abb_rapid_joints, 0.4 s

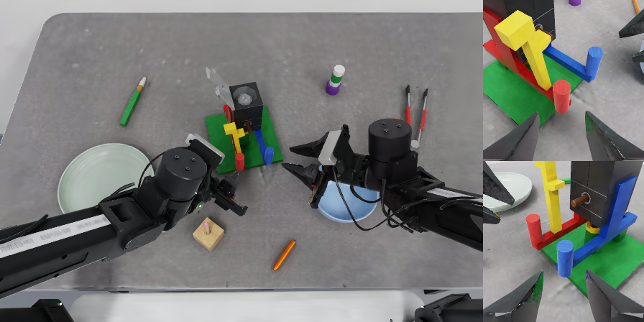R joints 17 82 30 22 -42 -21, 308 -88 114, 41 81 -43, 89 -46 -1, 35. L joints -48 79 37 8 -8 -5, 283 36 120, 65 -49 -58, -60 -80 0, 35. Camera -9 14 713, 46 -1 -89, -1 -100 0
T_ROB_R: MoveAbsJ [17.4,82.4,29.9,22.4,-41.9,-21.1], vmax, fine, tool0;
T_ROB_R: g_MoveTo 34.7;
T_ROB_L: MoveAbsJ [-47.8,79.0,36.6,7.8,-8.1,-5.3], vmax, fine, tool0;
T_ROB_L: g_MoveTo 35.4;

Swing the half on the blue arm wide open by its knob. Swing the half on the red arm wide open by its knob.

T_ROB_R: g_MoveTo 33.7;
T_ROB_L: MoveAbsJ [-47.8,78.8,36.5,8.4,-7.7,-5.3], vmax, fine, tool0;
T_ROB_L: g_MoveTo 35.8;
